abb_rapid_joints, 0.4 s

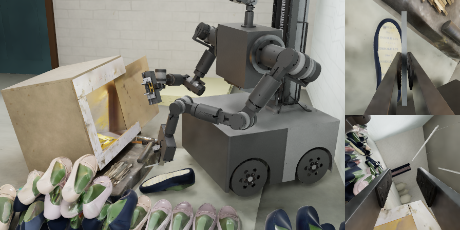R joints 117 -81 53 87 119 -21 17, 470 -62 401, 51 83 24, 13 -35 93, 39. L joints -116 -106 144 -65 -17 74 -47, 436 46 78, 12 -30 -95, -16 -95 28, 7. Camera 960 1612 909, -33 -88 -34, -94 35 0
T_ROB_R: MoveAbsJ [116.9,-81.0,52.6,86.5,118.6,-20.9,17.0], vmax, fine, tool0;
T_ROB_R: g_MoveTo 39.1;
T_ROB_L: MoveAbsJ [-116.0,-105.5,144.2,-65.1,-16.9,74.0,-47.0], vmax, fine, tool0;
T_ROB_L: g_MoveTo 7.2;

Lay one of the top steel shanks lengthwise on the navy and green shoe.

T_ROB_R: MoveAbsJ [116.5,-81.4,52.9,86.2,118.6,-21.6,16.2], vmax, fine, tool0;
T_ROB_R: g_MoveTo 39.3;
T_ROB_L: MoveAbsJ [-114.6,-107.6,147.3,-59.9,-11.5,77.4,-43.6], vmax, fine, tool0;
T_ROB_L: g_MoveTo 0.0;
